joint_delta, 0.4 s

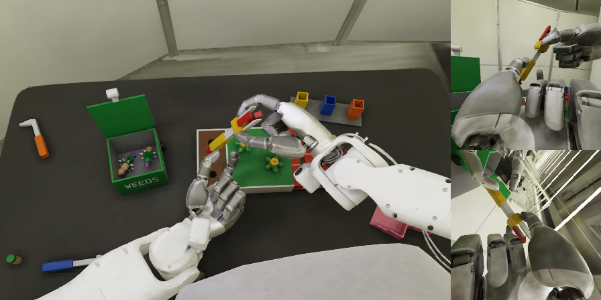R joints 74 -41 -6 92 -46 -27 14, 495 27 226, 8 97 -22, -100 8 1, 31, tips -50 -70 198, -46 -108 197, -28 -73 100, -8 -77 94, 10 -85 84. L joints 42 -43 10 97 52 21 15, 463 59 169, 65 -29 71, 25 -80 -55, 28, tips -49 74 194, -48 110 192, -28 77 99, -7 79 94, 11 86 83. Camera 174 71 766, 45 -2 -89, -4 -100 0

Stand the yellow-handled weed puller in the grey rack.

R541475521499523554486469t500500500i500500500 L500500500500500500501503t500500500
